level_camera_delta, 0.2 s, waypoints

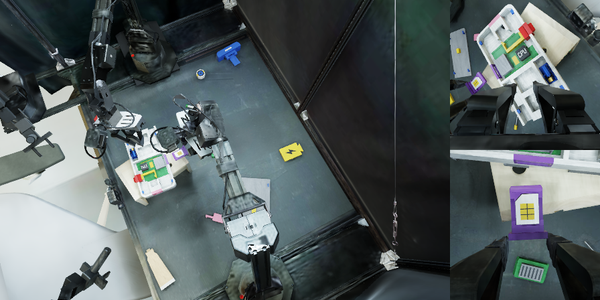R -115 865 277, -34 92 -20, -49 1 87, 33. L -264 834 284, 26 87 -41, -91 36 19, 22. Camera 1037, 0 95 30, 100 0 0

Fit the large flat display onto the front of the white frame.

R499501501500499500467 L510492500481487501501
